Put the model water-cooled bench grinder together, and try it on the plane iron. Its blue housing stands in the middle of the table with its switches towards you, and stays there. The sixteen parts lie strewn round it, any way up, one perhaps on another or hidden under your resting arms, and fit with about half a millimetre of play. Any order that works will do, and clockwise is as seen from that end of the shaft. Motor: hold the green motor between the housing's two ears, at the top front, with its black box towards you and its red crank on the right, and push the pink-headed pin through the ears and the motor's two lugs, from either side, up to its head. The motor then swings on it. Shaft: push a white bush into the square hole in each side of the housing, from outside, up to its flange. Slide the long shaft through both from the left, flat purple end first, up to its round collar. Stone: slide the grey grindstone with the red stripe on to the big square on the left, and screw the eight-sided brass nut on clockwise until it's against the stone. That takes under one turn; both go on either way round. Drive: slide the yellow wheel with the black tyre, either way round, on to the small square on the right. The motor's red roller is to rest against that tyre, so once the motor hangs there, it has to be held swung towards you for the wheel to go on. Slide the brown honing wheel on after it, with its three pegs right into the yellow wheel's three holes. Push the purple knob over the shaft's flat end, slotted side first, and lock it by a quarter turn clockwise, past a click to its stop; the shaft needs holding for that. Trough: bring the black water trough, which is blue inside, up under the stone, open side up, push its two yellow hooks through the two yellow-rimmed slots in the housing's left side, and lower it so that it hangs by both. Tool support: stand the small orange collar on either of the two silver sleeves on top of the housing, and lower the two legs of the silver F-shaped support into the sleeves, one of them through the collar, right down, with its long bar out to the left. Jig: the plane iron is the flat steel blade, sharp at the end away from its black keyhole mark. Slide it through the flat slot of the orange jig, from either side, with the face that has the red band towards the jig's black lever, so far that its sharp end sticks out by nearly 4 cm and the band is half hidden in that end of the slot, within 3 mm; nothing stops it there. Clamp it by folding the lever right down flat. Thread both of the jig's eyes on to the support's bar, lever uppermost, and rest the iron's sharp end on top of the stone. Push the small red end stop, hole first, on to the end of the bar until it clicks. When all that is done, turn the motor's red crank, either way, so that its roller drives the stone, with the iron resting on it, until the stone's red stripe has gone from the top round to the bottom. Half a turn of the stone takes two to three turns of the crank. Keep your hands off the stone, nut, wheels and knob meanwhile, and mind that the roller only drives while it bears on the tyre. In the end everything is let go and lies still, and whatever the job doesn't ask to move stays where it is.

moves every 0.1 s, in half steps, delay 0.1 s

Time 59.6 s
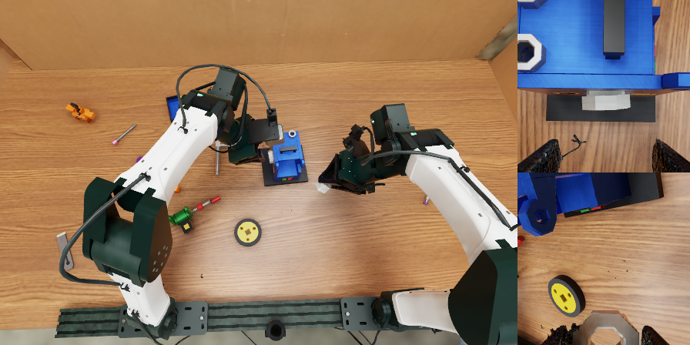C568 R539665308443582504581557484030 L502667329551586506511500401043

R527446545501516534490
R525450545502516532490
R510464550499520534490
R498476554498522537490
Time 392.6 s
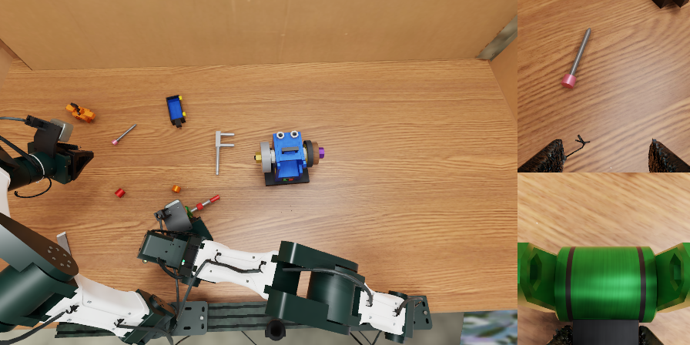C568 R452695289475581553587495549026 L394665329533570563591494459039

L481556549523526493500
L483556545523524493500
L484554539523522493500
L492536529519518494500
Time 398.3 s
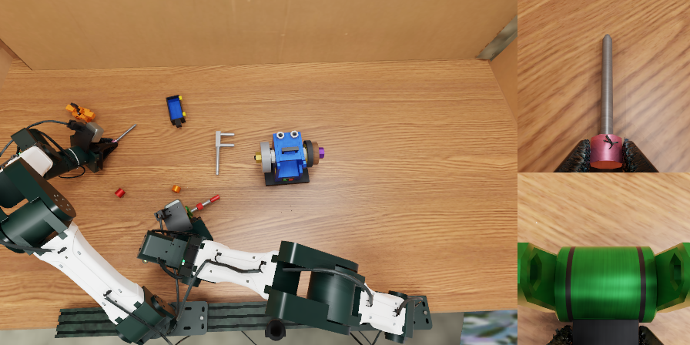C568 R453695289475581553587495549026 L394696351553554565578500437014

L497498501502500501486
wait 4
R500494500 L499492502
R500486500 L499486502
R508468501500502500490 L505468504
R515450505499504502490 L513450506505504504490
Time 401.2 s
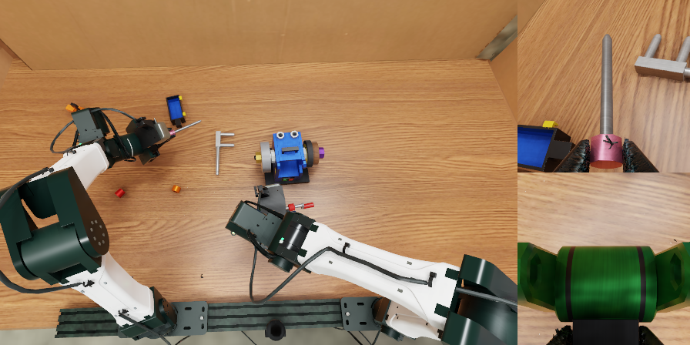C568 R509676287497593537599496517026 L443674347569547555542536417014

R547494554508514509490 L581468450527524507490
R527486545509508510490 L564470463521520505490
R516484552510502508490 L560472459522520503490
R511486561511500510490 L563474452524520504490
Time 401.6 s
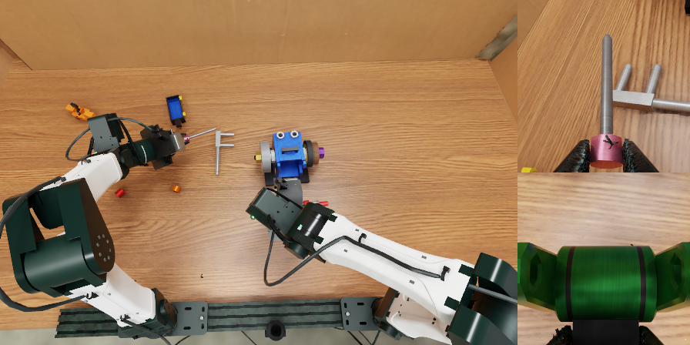C568 R518679291500594535600497509026 L454673341572545553533545417014

R519490574512502508490 L576474439526524505490
R515490556511500504490 L559474452522518503490
R505488548509498503490 L553476451522518503490
R496488547509498503490 L556480443522520503490
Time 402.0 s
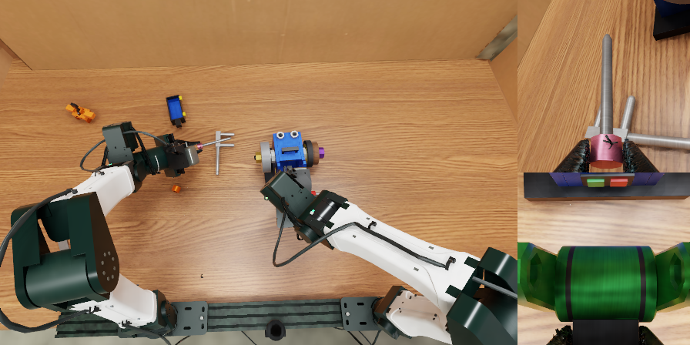C568 R522680298498593536600499507026 L463672335576542550524554419015

R497488552509500503490 L564480435524522504490
R494488549509500503490 L552480448522518503490
R487484544511498504490 L540482452518516502490
R481480544513498505490 L532486456516514501490
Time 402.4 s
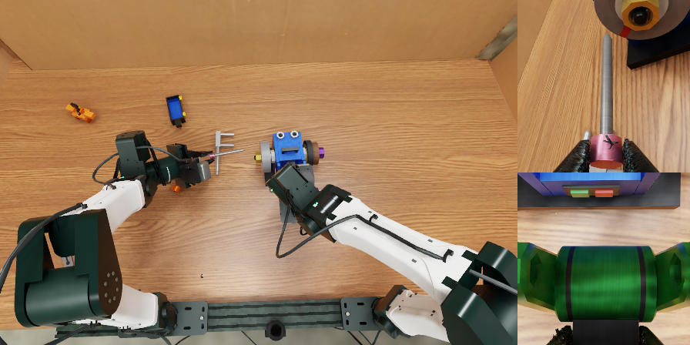C568 R524681300498594535600499508026 L471671328579539547515561422014

R481478542513500505490 L531486458517514500490
R481478542513502505490 L528484461515512499490
R481474542513502506490 L525484464513512500490
R479474543513502506490 L521484469513510500490
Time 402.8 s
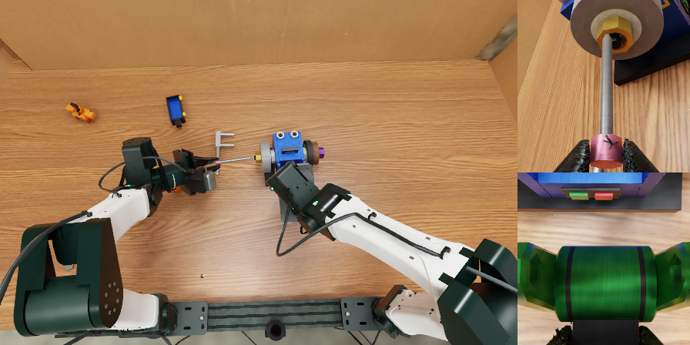C568 R524682301498594534600498509026 L475671323581538544511565425014

R479472543513502506490 L515484475511508499490
R477472543514502507490 L513488475511506499490
R477470543514502507490 L515488474511508499490
R477468543514502507490 L519488470511508499490
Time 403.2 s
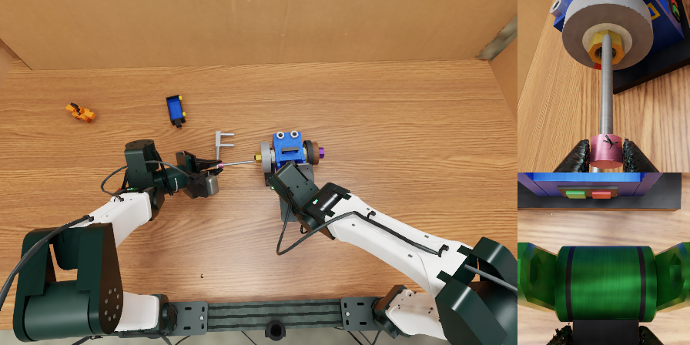C568 R524682301498594534600499509026 L477671321582537543509567426015

R481472536513500505490 L516486472511508499490
R492484523510500501490 L512486477509506499490
R501494511 L508486482509506499490
R504498506 L508488484507504498490
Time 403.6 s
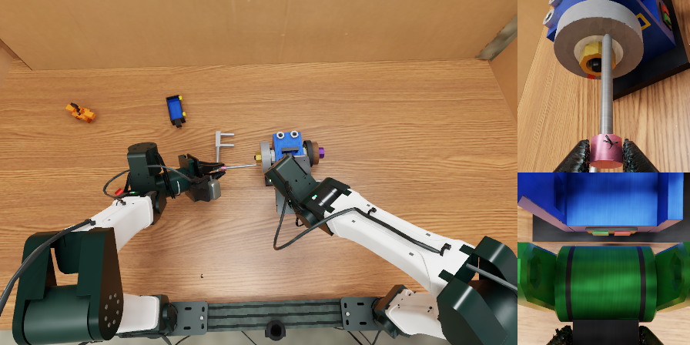C568 R521679306495592539600502509026 L479670320583537542507568427015

R502498505 L505488485507504498490
R501498503 L506488483507504498490
L506488483507504498490
L506488489504504499490
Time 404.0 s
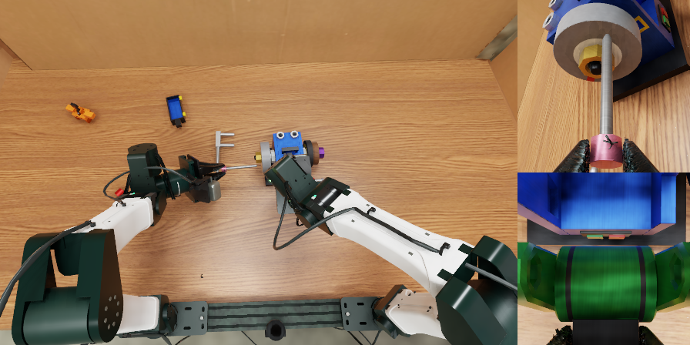C568 R522679306496592539600500508026 L479670319583536542507569428015

L504492493
L501498496
hold
L499504497
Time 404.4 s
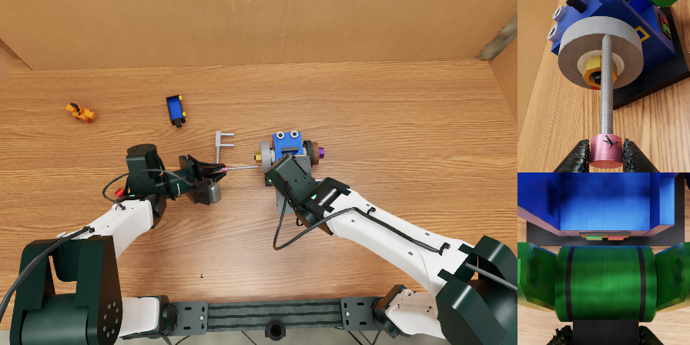C568 R522679306496592540600500508026 L479668318584534542506571430015

hold
hold
hold
hold
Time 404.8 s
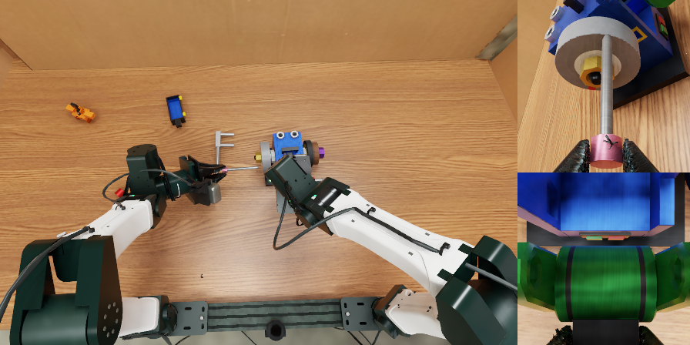C568 R522679306496592540600500508026 L479669318584535541506570429015

R498496493
R498494489
R498494489
R499494496
R502494501
R504494501
R501494504
R499496508
R502496507
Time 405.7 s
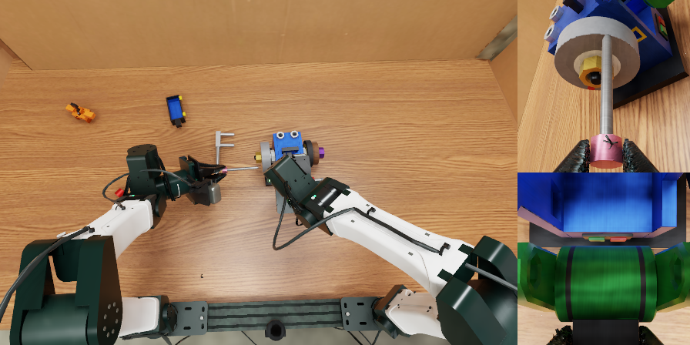C568 R521679306496592540600500508026 L479669318584535541506570429015

R503500503
R504504499
R505504498
R505504498
R505504498
R503504499
R503504499
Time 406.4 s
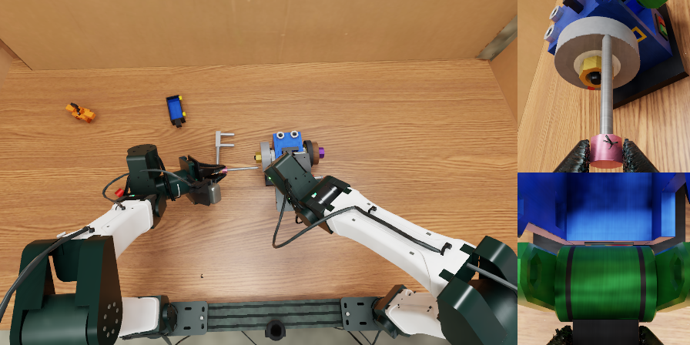C568 R521678307496591541600501508026 L479669318584535541506570429015

R503504497
R501504496
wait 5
R498502499
R499502502
R499500504
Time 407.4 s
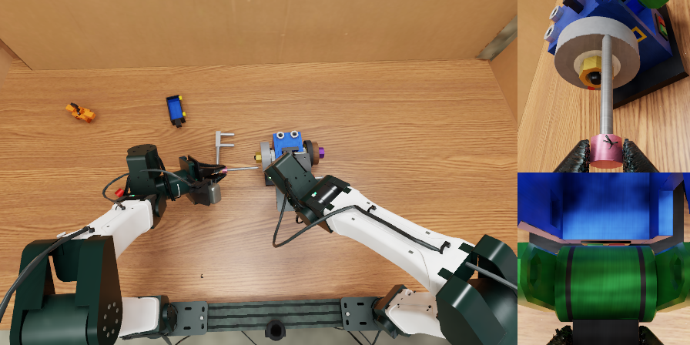C568 R522678307496591540600500508026 L479669318584535541506570429015

R499498508
R499496510
R499496510
R499496510
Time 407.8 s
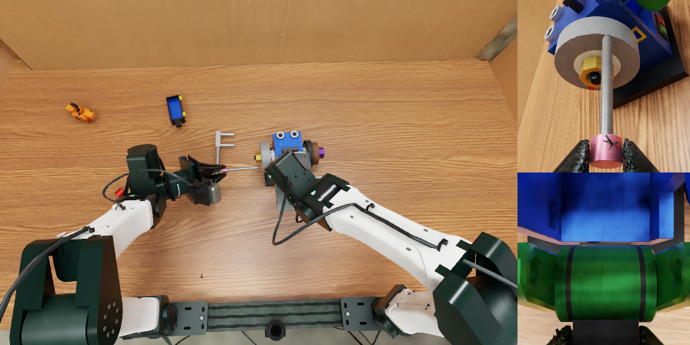C568 R522679308496592540600500508026 L479669318584535541506570429015

R499496510
R497496509
R499496510
R499496508
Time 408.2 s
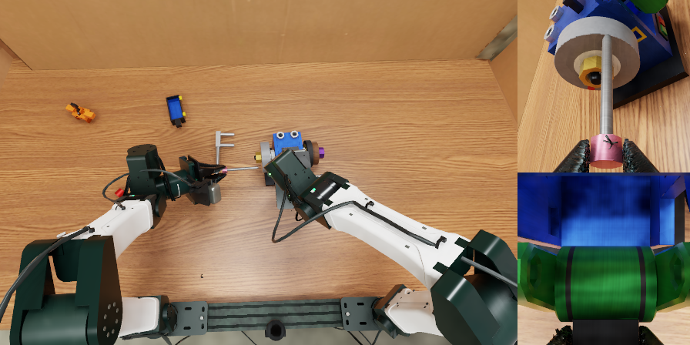C568 R521679309496592539600500508026 L479669318584535541506570429015

R499496508
R498496506
R498496506
R499496504
R498496506
R499496504
R499498504
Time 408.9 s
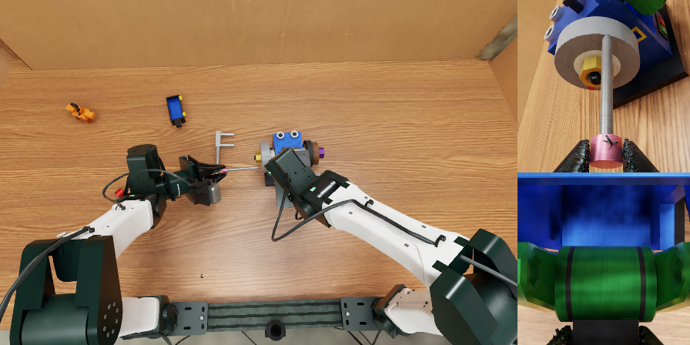C568 R521678309496592540600500508026 L479669318584535541506570429015

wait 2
R500500506 L510500501
R498498512 L520500503
R497498514 L528500503
R498498512 L527504503
R499500508 L521508501496496499490
